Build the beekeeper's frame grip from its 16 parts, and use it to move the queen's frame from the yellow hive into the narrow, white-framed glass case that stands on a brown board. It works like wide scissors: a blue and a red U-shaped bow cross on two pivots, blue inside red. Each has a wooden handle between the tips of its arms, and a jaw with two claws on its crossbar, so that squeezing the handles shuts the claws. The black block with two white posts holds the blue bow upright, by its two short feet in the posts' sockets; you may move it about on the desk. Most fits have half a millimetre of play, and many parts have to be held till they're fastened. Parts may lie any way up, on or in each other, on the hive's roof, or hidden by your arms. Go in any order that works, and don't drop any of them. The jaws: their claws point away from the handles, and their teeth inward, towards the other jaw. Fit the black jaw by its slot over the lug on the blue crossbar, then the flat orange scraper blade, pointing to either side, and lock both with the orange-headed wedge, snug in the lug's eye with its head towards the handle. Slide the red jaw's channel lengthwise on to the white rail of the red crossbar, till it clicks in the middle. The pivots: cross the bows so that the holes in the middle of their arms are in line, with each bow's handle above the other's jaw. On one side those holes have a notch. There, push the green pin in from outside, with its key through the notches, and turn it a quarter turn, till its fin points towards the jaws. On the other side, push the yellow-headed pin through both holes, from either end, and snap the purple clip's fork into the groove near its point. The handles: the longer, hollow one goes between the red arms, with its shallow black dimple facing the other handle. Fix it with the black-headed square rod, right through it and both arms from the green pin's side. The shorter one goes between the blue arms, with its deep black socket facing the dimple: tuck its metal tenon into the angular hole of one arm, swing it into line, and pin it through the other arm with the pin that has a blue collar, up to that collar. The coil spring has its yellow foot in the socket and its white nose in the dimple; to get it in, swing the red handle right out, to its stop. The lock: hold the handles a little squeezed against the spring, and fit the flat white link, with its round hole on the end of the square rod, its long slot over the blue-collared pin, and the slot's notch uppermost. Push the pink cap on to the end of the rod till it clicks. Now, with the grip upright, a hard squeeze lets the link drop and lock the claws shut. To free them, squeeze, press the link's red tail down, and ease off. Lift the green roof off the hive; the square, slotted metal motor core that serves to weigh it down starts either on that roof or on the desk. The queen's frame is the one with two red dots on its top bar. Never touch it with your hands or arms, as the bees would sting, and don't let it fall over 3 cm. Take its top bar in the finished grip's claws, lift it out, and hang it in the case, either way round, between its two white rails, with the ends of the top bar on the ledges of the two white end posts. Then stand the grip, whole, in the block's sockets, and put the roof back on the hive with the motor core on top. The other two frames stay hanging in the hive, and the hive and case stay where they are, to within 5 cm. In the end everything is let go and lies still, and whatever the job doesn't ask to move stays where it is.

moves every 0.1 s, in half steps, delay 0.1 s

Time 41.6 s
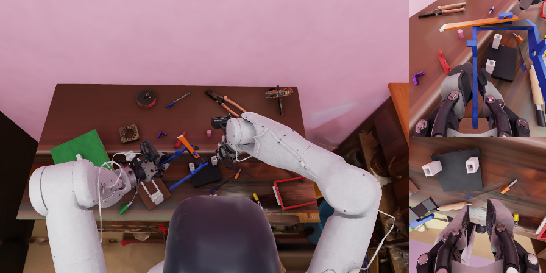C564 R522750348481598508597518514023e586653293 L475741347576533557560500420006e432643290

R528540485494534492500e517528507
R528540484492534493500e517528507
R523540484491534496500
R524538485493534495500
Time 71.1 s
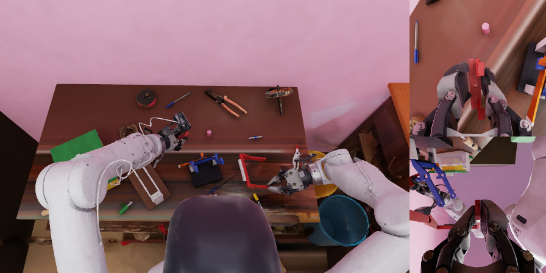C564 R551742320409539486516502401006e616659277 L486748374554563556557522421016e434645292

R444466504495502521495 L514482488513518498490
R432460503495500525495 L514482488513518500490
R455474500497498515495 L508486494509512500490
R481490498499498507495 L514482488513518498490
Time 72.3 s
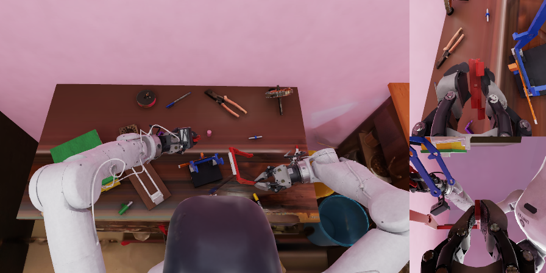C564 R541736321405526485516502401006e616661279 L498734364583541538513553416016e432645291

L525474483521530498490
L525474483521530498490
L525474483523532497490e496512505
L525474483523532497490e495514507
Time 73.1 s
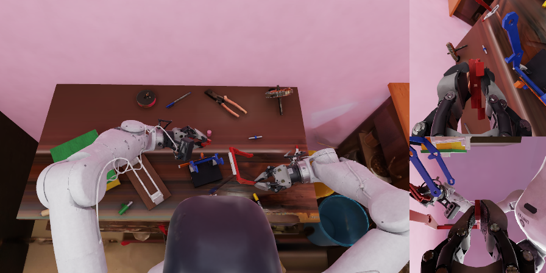C564 R541736321405526485516502401006e616661279 L508723355595530506479578440016e434649294

L528472484523530497490
L527472482523532497490
L528472479521532498490e505518509
L527472482523532497490e502518508
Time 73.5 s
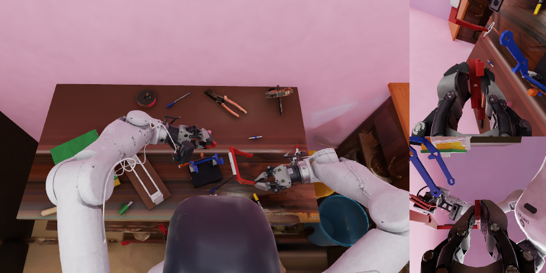C564 R541736321405526485516502401006e616661279 L513719351595530491469585457016e437651295

L528468484521530494490
L518482491512518496490
L517484489511516499490
L516484487514520497490
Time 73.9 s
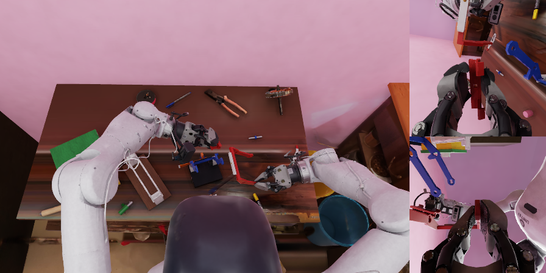C564 R541736321405526485516502401006e616661279 L516714348593529479466589471016e438654296

L519482488514520497490e501518506
L512492492508512498490e491516505
L510486497505508497490
L509488495508510498490
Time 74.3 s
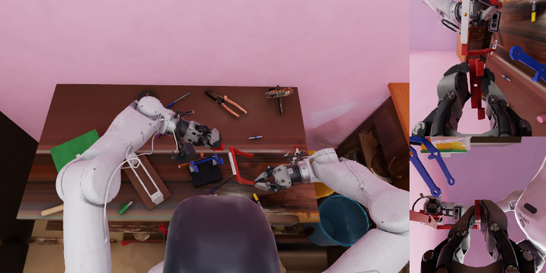C564 R541736321405526485516502401006e616661279 L518711346591530471464592483016e439656297

L512488492508512498490
L512490489508512498490
L512490489508514498490e497514504
L510492493506510499490e493516504
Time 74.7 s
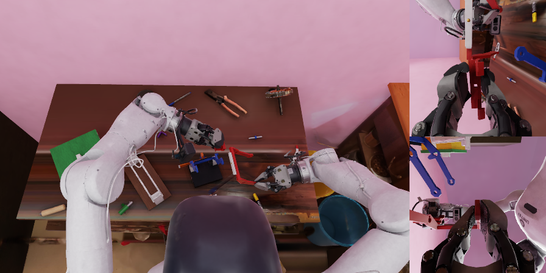C564 R541736321405526485516502401006e616661279 L520710344588532465463593491016e440657297

L506490499
L502496499
hold
hold
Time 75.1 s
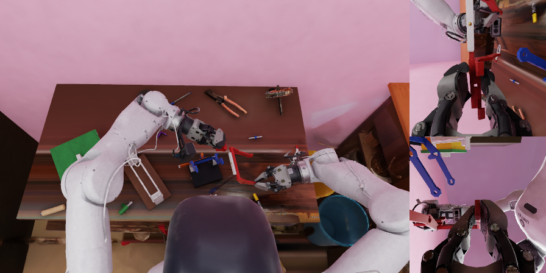C564 R541736321405526485516502401006e616661279 L520709344588531465464593492016e439659298

hold
L508498498501502502490
L514498497
L519496497504504503490
L519496497
L513496498e499508503
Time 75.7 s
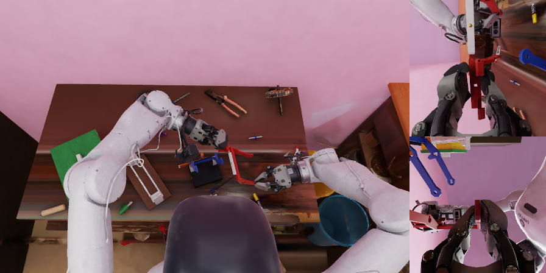C564 R541736321405526485516502401006e616661279 L523710344587534464462592494016e440659298

L506498495e489506501
L504496494
L503498489
L502496490
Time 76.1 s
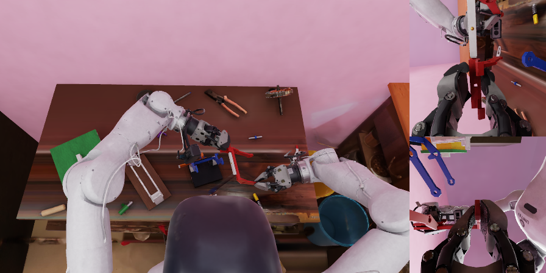C564 R541736321405526485516502401006e616661279 L524709343587533464462592494016e439659298

L502496490
L502498490
L501498493e489504501
Le491508500
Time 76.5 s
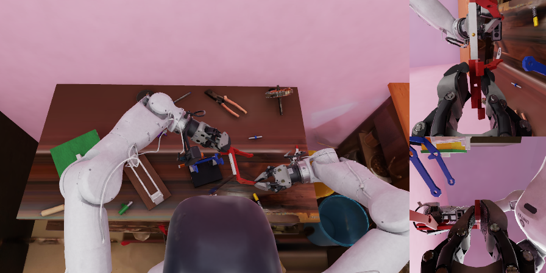C564 R541736321405527485516502401006e616661279 L524709341587534464462592495016e438657297

hold
hold
L502500495
L502500490
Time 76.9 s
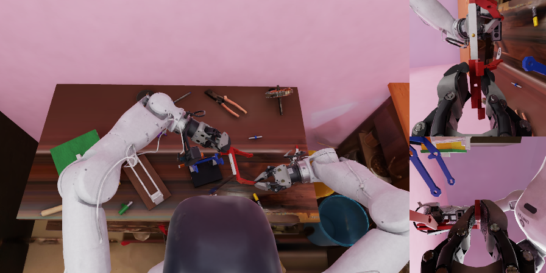C564 R541735321405526485516502401006e616661279 L524709341587533464462592494016e437657297

L502498486
L502498486
L503498476
L505500466
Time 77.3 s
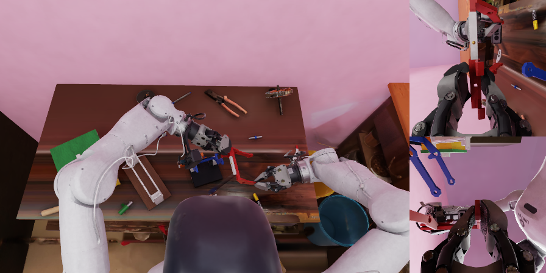C564 R541735321405526485516502401006e616661279 L525709338587533464463593494016e434655296

L505498461e472486490
L504498460e470490490
L507496461
L506496463
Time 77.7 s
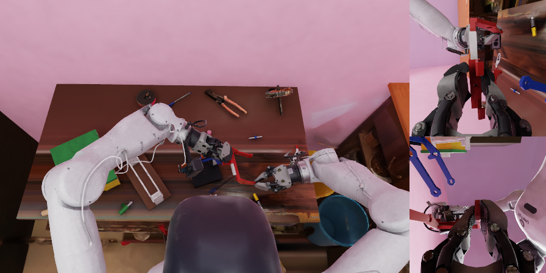C564 R541735321405526485516502401006e616661279 L526709331588533465462592494016e430652294

L504498469
L503498480
L503498483
L502498481
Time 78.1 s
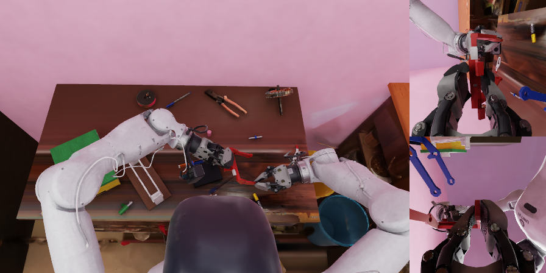C564 R541735321405526485516502401006e616661279 L526709327587533465462592494016e429650293

L502498479
L503498483
L501498484
L502498481
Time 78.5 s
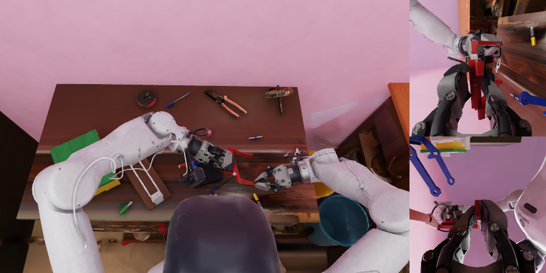C564 R541735321405526485516502401006e616661279 L527709325587533465462592494016e428649292

L502498486
L500498491
L498498496
L498498496
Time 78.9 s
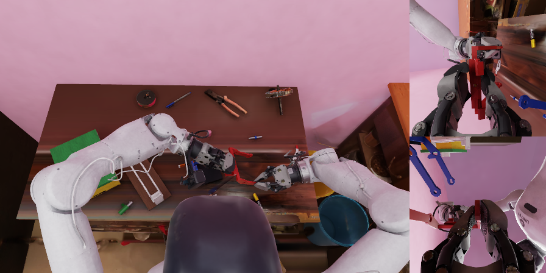C564 R541735321405526485516502401006e616661279 L527709323587533464462592494016e427649292

L498498496
L498498496
L498498496
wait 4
L501500497500502500514
L501500497500502500508
L502500499500502500506
hold
hold
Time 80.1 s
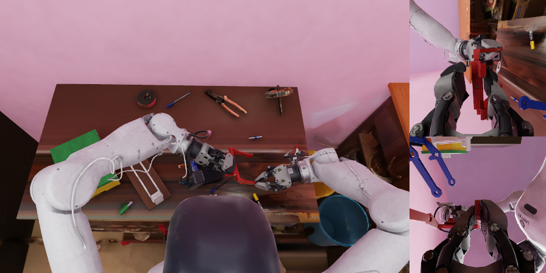C564 R541736321405527485516502401006e616661279 L527709323587533463462592494024e427649292

hold
L485494510
L466488517
L456484523
L456482523
